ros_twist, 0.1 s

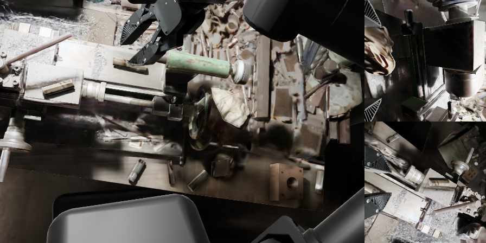R 396 -17 309, -19 48 -86, 94 35 -1, 34. L 259 436 240, 74 -32 -59, -39 -92 1, 108. Camera 160 1 858, 18 -19 -97, -4 -98 18

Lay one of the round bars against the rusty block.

right_twist: {linear: {x: 0.067, y: 0.011, z: -0.184}, angular: {x: -0.66, y: 0.26, z: -0.97}}
right_gripper: {position: 0.033}
left_twist: {linear: {x: 0.000, y: 0.000, z: 0.000}, angular: {x: 0.00, y: 0.00, z: 0.00}}
left_gripper: {position: 0.108}
